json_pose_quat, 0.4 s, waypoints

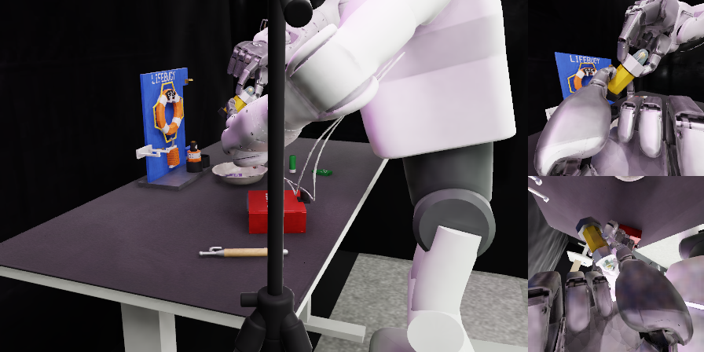R 402 48 237, 19 51 -84, -26 -79 -55, 37, tips -53 -73 196, -50 -121 197, -28 -78 95, -8 -81 90, 11 -88 80. L 412 64 215, 45 -60 65, -28 -79 -54, 31, tips -49 80 190, -50 123 192, -28 84 91, -7 86 85, 10 93 75. Camera -27 1183 391, 30 -91 -28, -95 -31 0
{"right": {"position": [0.402, 0.048, 0.237], "rotation": [0.280, -0.946, 0.155, -0.053], "gripper": 0.037, "thumb": [-0.053, -0.073, 0.196], "index": [-0.050, -0.121, 0.197], "middle": [-0.028, -0.078, 0.095], "ring": [-0.008, -0.081, 0.090], "little": [0.011, -0.088, 0.080]}, "left": {"position": [0.412, 0.064, 0.215], "rotation": [0.060, 0.271, -0.315, 0.908], "gripper": 0.031, "thumb": [-0.049, 0.080, 0.190], "index": [-0.050, 0.123, 0.192], "middle": [-0.028, 0.084, 0.091], "ring": [-0.007, 0.086, 0.085], "little": [0.010, 0.093, 0.075]}}

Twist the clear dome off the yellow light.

{"right": {"position": [0.395, 0.046, 0.244], "rotation": [0.283, -0.945, 0.153, -0.052], "gripper": 0.000}, "left": {"position": [0.415, 0.067, 0.213], "rotation": [0.051, 0.277, -0.318, 0.905], "gripper": 0.000}}
